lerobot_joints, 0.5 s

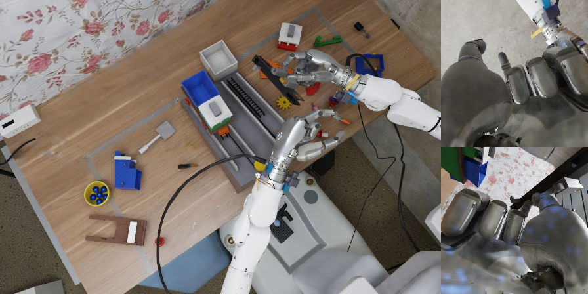R joints -70 -48 -5 -119 45 5 7, 508 -108 352, 10 99 12, -95 5 31, 6, tips -54 -154 231, -54 -166 232, -29 -143 139, -8 -143 134, 11 -149 126. L joints 55 45 37 -130 -19 -13 -4, 318 -111 393, -41 -91 -2, 91 -41 4, 27, tips -63 149 220, -63 185 221, -33 153 124, -12 156 120, 8 161 112. Camera 275 271 1205, 20 -14 -97, -58 -81 0
{"right_j1.pos": -69.8, "right_j2.pos": -48.3, "right_j3.pos": -5.4, "right_j4.pos": -119.4, "right_j5.pos": 45.0, "right_j6.pos": 4.9, "right_j7.pos": 7.3, "right_grip.pos": 6, "right_thumb_x.pos": -54.2, "right_thumb_y.pos": -153.8, "right_thumb_z.pos": 231.5, "right_index_x.pos": -53.5, "right_index_y.pos": -166.3, "right_index_z.pos": 232.1, "right_middle_x.pos": -29.1, "right_middle_y.pos": -142.8, "right_middle_z.pos": 138.9, "right_ring_x.pos": -8.3, "right_ring_y.pos": -143.4, "right_ring_z.pos": 134.2, "right_little_x.pos": 11.4, "right_little_y.pos": -148.9, "right_little_z.pos": 126.0, "left_j1.pos": 54.8, "left_j2.pos": 44.8, "left_j3.pos": 36.6, "left_j4.pos": -129.7, "left_j5.pos": -19.1, "left_j6.pos": -13.0, "left_j7.pos": -4.4, "left_grip.pos": 28, "left_thumb_x.pos": -62.9, "left_thumb_y.pos": 148.8, "left_thumb_z.pos": 220.1, "left_index_x.pos": -62.9, "left_index_y.pos": 184.9, "left_index_z.pos": 221.5, "left_middle_x.pos": -33.0, "left_middle_y.pos": 153.5, "left_middle_z.pos": 123.7, "left_ring_x.pos": -11.5, "left_ring_y.pos": 155.7, "left_ring_z.pos": 119.6, "left_little_x.pos": 8.1, "left_little_y.pos": 161.4, "left_little_z.pos": 112.4}

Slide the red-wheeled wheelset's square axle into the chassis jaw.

{"right_j1.pos": -69.8, "right_j2.pos": -48.3, "right_j3.pos": -5.4, "right_j4.pos": -119.4, "right_j5.pos": 45.0, "right_j6.pos": 4.9, "right_j7.pos": 7.3, "right_grip.pos": 0, "right_thumb_x.pos": -54.7, "right_thumb_y.pos": -153.0, "right_thumb_z.pos": 231.9, "right_index_x.pos": -53.6, "right_index_y.pos": -166.6, "right_index_z.pos": 232.2, "right_middle_x.pos": -29.1, "right_middle_y.pos": -142.8, "right_middle_z.pos": 138.9, "right_ring_x.pos": -8.3, "right_ring_y.pos": -143.4, "right_ring_z.pos": 134.2, "right_little_x.pos": 11.4, "right_little_y.pos": -148.9, "right_little_z.pos": 126.0, "left_j1.pos": 44.3, "left_j2.pos": 41.1, "left_j3.pos": 49.8, "left_j4.pos": -129.5, "left_j5.pos": 4.5, "left_j6.pos": -4.8, "left_j7.pos": -14.3, "left_grip.pos": 35, "left_thumb_x.pos": -63.9, "left_thumb_y.pos": 146.9, "left_thumb_z.pos": 220.6, "left_index_x.pos": -63.8, "left_index_y.pos": 187.3, "left_index_z.pos": 222.0, "left_middle_x.pos": -33.0, "left_middle_y.pos": 153.5, "left_middle_z.pos": 123.6, "left_ring_x.pos": -11.5, "left_ring_y.pos": 155.7, "left_ring_z.pos": 119.6, "left_little_x.pos": 8.1, "left_little_y.pos": 161.4, "left_little_z.pos": 112.4}
